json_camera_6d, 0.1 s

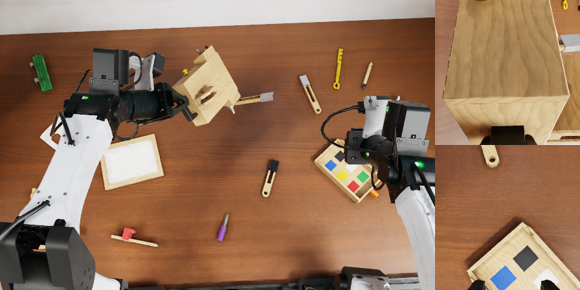R 301 -16 778, -1 -25 97, 100 0 1, 28. L -76 -90 775, 66 -11 74, 73 -14 -67, 14. Camera 896, 0 -37 -93
{"right": {"position": [0.301, -0.016, 0.778], "rotation": [-0.003, -0.968, -0.251, 1.000, -0.005, 0.005], "gripper": 0.028}, "left": {"position": [-0.076, -0.090, 0.775], "rotation": [-0.181, -0.983, 0.010, 0.725, -0.140, -0.674], "gripper": 0.014}}

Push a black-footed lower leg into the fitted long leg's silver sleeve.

{"right": {"position": [0.321, -0.056, 0.791], "rotation": [0.061, -0.954, -0.292, 0.996, 0.079, -0.049], "gripper": 0.028}, "left": {"position": [-0.064, -0.086, 0.787], "rotation": [-0.056, -0.993, -0.102, 0.750, 0.025, -0.661], "gripper": 0.000}}
